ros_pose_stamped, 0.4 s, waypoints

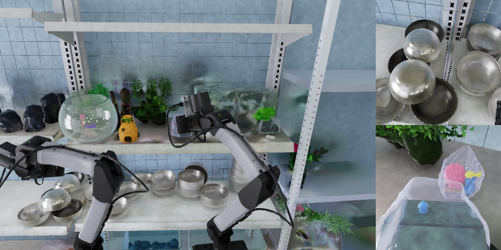R 250 -109 430, 87 31 -38, 33 -94 -2, 47. L 188 395 297, 84 0 -55, 2 -100 3, 94. Camera -720 5 833, 91 -13 -38, -14 -99 1
right_pose: {position: {x: 0.2497, y: -0.1088, z: 0.4304}, orientation: {x: -0.820, y: -0.134, z: -0.547, w: 0.099}}
right_gripper: {position: 0.0468}
left_pose: {position: {x: 0.1878, y: 0.3950, z: 0.2972}, orientation: {x: 0.879, y: 0.018, z: 0.475, w: 0.009}}
left_gripper: {position: 0.0938}

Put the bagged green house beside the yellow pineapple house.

right_pose: {position: {x: 0.2432, y: -0.0470, z: 0.4576}, orientation: {x: -0.735, y: -0.299, z: -0.555, w: 0.250}}
right_gripper: {position: 0.0410}
left_pose: {position: {x: 0.1878, y: 0.3948, z: 0.2974}, orientation: {x: 0.879, y: 0.018, z: 0.476, w: 0.009}}
left_gripper: {position: 0.0939}
